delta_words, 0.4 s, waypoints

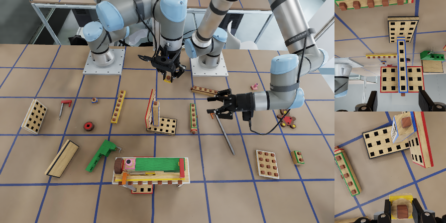R 29 535 480, -1 100 0, -94 -1 35, 31. L 210 580 369, -89 43 14, -15 1 -99, 59. Camera 809, 4 87 50, 100 -4 0

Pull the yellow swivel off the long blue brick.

R right 26 down 26 away 48 cw 6 close 31 L right 0 close 1
